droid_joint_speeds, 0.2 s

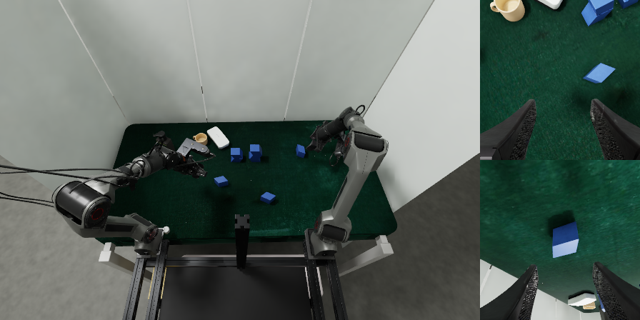R joints -16 118 -82 29 57 81, 417 -332 98, 19 38 -91, -92 39 -3, 60. L joints -28 74 -37 0 30 -1, 247 167 157, 41 -19 -89, -44 -90 -1, 59. Camera -242 -12 941, 56 0 -83, 0 -100 0

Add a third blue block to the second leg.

[0.01, 0.01, 0.00, 0.00, -0.01, 0.00, 0.40, 0.00, 0.00, 0.00, 0.00, 0.00, 0.00, 0.40]
